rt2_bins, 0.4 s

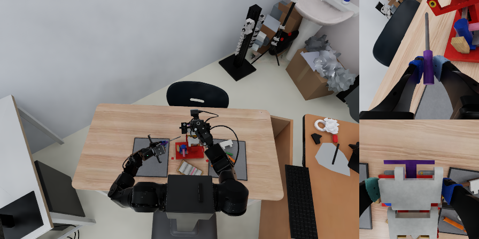R 410 -35 170, 36 3 -93, 6 -100 -1, 76. L 332 130 135, 62 -71 -33, -73 -36 -58, 13. Camera -111 17 1246, 47 2 -88, 2 -100 -2

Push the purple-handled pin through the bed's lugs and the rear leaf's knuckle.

0 128 128 128 128 128 128 160 135 123 142 148 109 80 255
